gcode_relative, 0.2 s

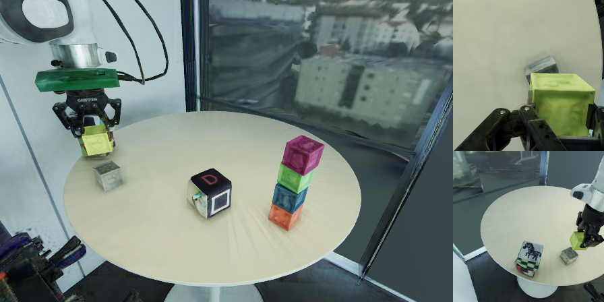R 417 128 153, 0 0 -100, -85 53 0, 49. Camera 173 -440 429, 71 50 -49, 59 -80 4

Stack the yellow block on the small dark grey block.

G91 G1 X-1.8 Y3.1 Z-20.2 A0.0 B0.4 C-0.1 S8.9
